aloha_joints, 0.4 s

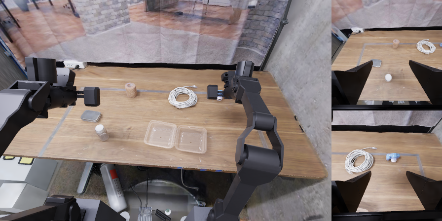R joints -11 108 90 -30 -9 -9, 509 -318 172, 68 3 -73, 3 -100 -1, 86. L joints 0 70 74 -44 0 0, 352 248 286, 77 -1 -64, -1 -100 1, 86. Camera -57 -78 702, 64 3 -76, 6 -100 0
[-0.008, 1.216, 1.290, -0.766, 0.001, -0.006, 1.00, -0.184, 1.887, 1.578, -0.526, -0.152, -0.152, 1.00]

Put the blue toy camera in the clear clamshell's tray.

[-0.008, 1.216, 1.290, -0.766, 0.001, -0.006, 1.00, -0.213, 2.251, 1.921, -0.549, -0.183, -0.195, 1.00]
